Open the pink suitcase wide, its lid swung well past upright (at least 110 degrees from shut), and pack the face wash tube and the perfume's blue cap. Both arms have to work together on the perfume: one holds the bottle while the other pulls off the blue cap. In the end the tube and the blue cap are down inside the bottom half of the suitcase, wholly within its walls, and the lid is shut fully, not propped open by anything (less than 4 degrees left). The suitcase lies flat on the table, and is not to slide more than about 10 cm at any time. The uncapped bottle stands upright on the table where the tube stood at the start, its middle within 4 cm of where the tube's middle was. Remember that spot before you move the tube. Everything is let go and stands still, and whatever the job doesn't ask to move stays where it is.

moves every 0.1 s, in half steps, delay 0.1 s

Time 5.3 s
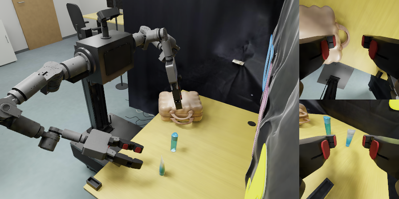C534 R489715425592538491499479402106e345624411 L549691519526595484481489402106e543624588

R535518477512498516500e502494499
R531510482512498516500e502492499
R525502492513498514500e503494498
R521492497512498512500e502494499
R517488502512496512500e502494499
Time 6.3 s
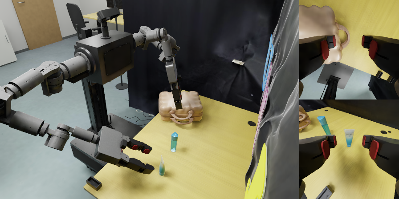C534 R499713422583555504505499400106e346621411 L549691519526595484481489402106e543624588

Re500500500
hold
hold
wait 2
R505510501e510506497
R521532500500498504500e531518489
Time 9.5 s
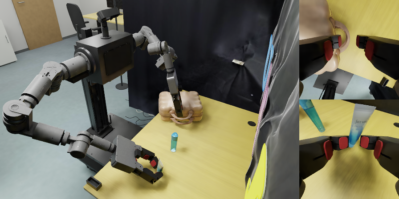C534 R513734423579561504506499400007e364636407 L552709516526595485482489402055e540640588

L507526496
L507528496500500500510e492526502
L507526496e492526502
L508526498
L507526496
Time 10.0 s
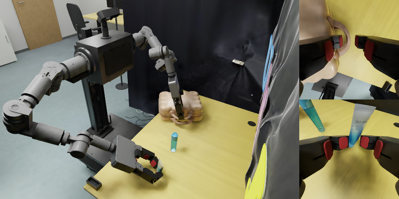C534 R513734423579561504506499400007e364636407 L554716515526595485482489402062e539644589

L507526496500500500495
L507526496
R500498500 L507526496500500500507
R500496500 L509526495
R500496500 L509526495
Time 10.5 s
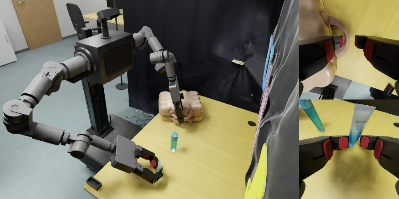C534 R513734423579561504506499400007e364636407 L556722513526595485482489402051e539647590

L508526498500500500506
R500490500 L503514498500500500460
R500484500 L500504500500500500460e491512496
R500482500 L500500500500500500496e489512497
R501480502 L500500500500502500489
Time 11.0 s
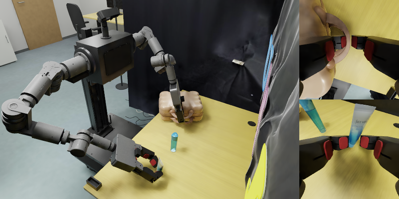C534 R513731424579561505506499400007e364634407 L558727513526595485483489402013e539650590

R502478499
R500476500
R500474500
R500474500
R501484497
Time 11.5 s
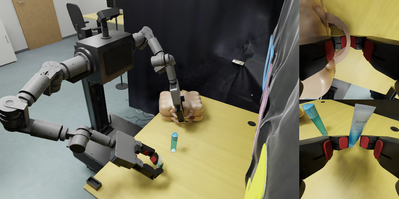C534 R513725424579561504506499400007e363632407 L557727513526595485483489402008e538649590

R500470500514506504497 L505464504502498499500
R499446503525510506497 L511430510503494498500
R501438506527512507497 L509416520505494497500
R503440510528512509497 L503414526503496498500
R505438516528512509497 L501420534503496498500
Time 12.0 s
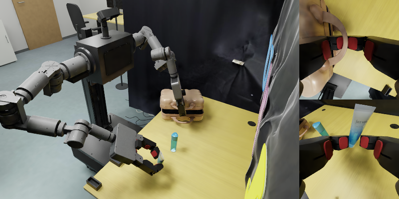C534 R513713425576564510498518402007e362627407 L559711517528595489486492401001e539642588

R505438520526512508497 L502422538502494496505
R506438526524514509497 L500422539496498498505
R508440533525514511497 L502424543488502500500e541480531
R511440538525512511497 L503426549486502499500e551482544
R512440549525512511497 L502430555486502499500
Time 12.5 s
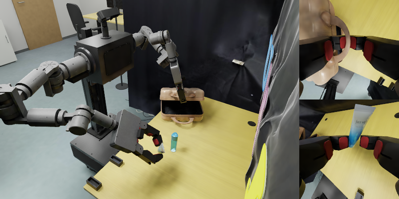C534 R515697432572567516482540410007e367621406 L559691528529594483486486402002e544634591

R513440557525514511497 L500434556483504503500
R515438565523514512497 L500438563484504505500e547484553
R509464539513508506497 L500464535490502503500e535482540
R503490512 L502492511
hold
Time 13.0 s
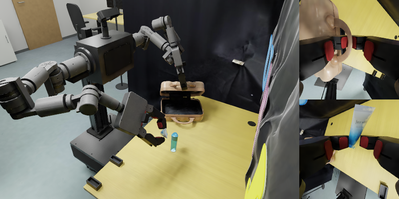C534 R519684444570569521472553420008e375616406 L560678539527592473486476404002e553631600

hold
hold
hold
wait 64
L500500504498502501500e509500511
L501496518495502507500e528494539
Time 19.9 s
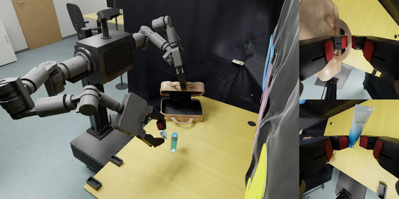C534 R518685444569569521472553420009e375616406 L559678538526592472485475404002e555631603

L503488533491504517500e547484572
L497476543488506519500e555478598
L490466546487504517500e549472603
L485464539486504515500e535476591
L491474528492502510500e520486562
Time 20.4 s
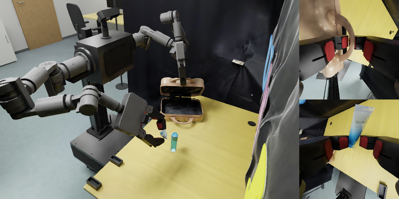C534 R518685444569569521472553420009e375616406 L558672549511592462486464408002e564627620

L494490513e507492524
hold
hold
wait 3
L501496518499500505500e506502526
L498480557493502516500e515500581
